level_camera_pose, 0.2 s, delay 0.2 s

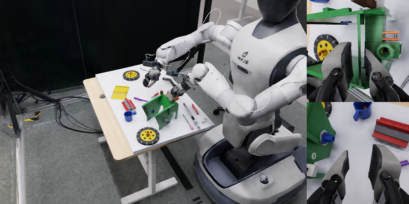R -38 833 1180, -47 46 -75, -78 17 60, 27. L 93 834 1066, -66 75 9, 64 48 60, 14. Camera 971, 0 63 78, 100 0 0
R490708545453546425422517560027 L523708517434575509564548560014

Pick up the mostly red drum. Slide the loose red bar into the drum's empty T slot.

R486710543462559428413504549026 L532703520447583520578537551013
